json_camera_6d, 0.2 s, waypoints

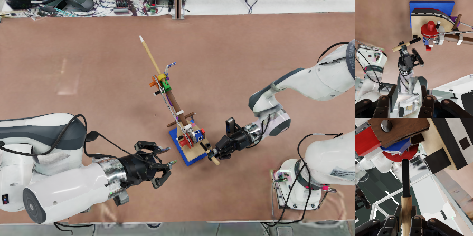R 140 157 856, -88 44 -18, 21 70 69, 15. L -24 114 628, 67 -11 73, -48 -82 32, 37. Camera 1042, -1 -34 -94
{"right": {"position": [0.140, 0.157, 0.856], "rotation": [-0.431, -0.563, 0.705, 0.208, 0.698, 0.685], "gripper": 0.015}, "left": {"position": [-0.024, 0.114, 0.628], "rotation": [-0.564, 0.561, 0.606, -0.477, -0.820, 0.315], "gripper": 0.037}}

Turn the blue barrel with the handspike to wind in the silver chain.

{"right": {"position": [0.146, 0.153, 0.841], "rotation": [-0.368, -0.397, 0.841, 0.324, 0.793, 0.516], "gripper": 0.000}, "left": {"position": [-0.024, 0.114, 0.628], "rotation": [-0.559, 0.566, 0.606, -0.484, -0.816, 0.315], "gripper": 0.036}}
